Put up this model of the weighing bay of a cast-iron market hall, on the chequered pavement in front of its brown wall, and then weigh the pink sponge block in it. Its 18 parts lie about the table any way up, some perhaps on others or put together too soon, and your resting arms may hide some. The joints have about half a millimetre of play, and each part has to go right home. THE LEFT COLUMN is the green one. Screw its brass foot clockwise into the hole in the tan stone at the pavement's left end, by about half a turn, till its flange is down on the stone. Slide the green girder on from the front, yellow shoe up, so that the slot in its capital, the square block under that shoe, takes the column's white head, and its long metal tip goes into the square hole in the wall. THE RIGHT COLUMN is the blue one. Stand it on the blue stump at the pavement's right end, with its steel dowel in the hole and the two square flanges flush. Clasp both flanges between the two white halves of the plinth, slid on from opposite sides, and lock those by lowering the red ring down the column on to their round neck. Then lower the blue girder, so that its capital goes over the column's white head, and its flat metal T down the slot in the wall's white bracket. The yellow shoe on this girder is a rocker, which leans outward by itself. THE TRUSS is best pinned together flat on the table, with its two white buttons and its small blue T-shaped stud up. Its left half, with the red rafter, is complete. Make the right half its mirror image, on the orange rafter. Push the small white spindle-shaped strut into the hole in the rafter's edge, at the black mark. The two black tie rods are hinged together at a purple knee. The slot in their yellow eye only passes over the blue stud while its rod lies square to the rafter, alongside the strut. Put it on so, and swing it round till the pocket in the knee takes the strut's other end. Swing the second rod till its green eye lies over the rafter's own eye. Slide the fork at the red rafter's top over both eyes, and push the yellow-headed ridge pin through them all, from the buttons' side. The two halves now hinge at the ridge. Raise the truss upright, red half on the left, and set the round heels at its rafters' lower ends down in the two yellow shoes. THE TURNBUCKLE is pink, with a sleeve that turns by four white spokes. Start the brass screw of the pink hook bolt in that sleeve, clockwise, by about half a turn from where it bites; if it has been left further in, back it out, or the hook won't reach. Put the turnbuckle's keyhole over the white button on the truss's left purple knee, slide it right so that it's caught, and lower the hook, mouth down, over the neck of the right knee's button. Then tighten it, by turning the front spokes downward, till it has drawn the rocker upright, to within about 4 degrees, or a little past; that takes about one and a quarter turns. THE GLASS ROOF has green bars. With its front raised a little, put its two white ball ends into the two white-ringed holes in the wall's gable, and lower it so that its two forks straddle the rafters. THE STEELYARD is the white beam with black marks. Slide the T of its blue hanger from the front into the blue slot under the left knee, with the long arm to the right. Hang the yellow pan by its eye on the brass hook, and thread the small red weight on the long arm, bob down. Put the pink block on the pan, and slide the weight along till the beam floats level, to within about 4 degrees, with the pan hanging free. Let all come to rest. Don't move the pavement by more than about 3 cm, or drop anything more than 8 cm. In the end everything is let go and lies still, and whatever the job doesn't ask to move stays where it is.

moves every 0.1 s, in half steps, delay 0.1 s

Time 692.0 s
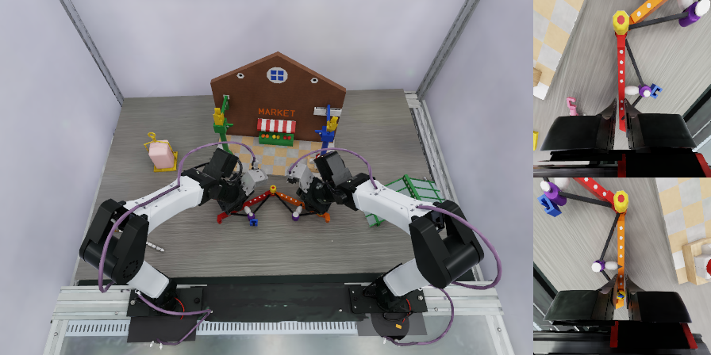C560 R525728358447580527547502588011 L475727359546586522546498411012

R504422518515502501490 L504426520518500496490
R502418520519502500490 L505424522522500495490
R502416520523502499490 L504422524524502496490
R502416520527502498490 L502422527528502497490
R504416520529504499490 L502422527533502498490
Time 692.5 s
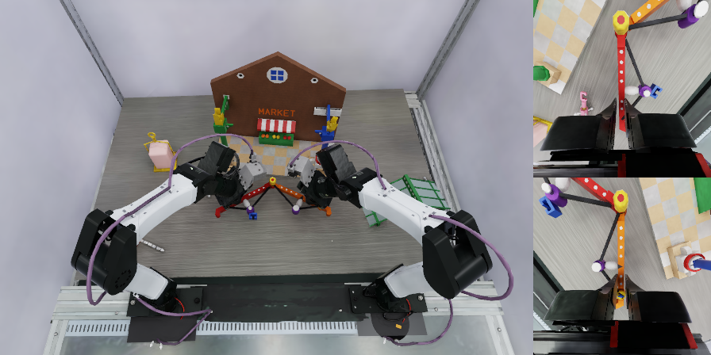C560 R525719360446578532547497588011 L475717360548583528547503412012

R505414522533504498490 L505420528537502497490
R505410523537504498490 L504416532541502497490
R505408528543504497490 L505414536547502495490
R506406532547504497490 L507412540551502496490
R507404535552506498490 L506410544555502495490
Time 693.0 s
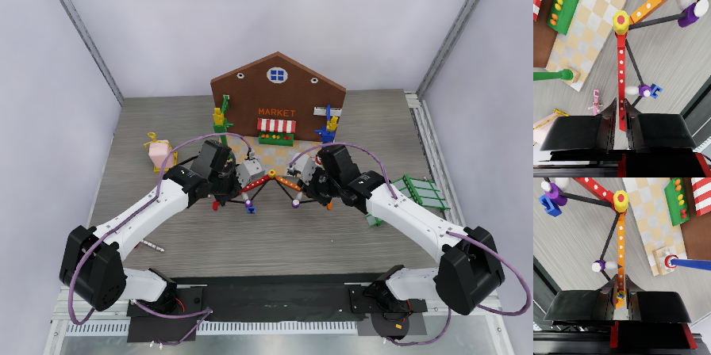C560 R525709360447573543548484586011 L474708361548578539545516412012

R506404538556506497490 L507410548559500494490
R507406540558508498490 L508414550563500492490
R508410537560508497490 L507418548565500492490
R508412537563508499490 L508416550567502493490
R508408539566508498490 L508412552569500493490
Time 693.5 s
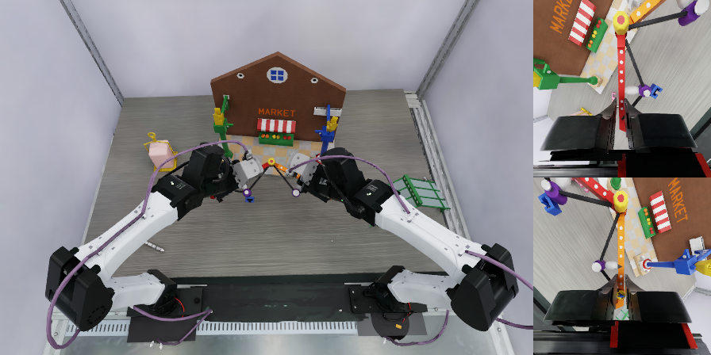C560 R524698363449560561548461579011 L474697365550565557543538418012

R508404544569508499490 L508406556573500491490
R508400544571508500490 L508400556574500489490
R506396544572508502490 L508398556576500488490
R507392542573510504490 L509392554576498488490
R505388541573510504490 L509388554577498486490
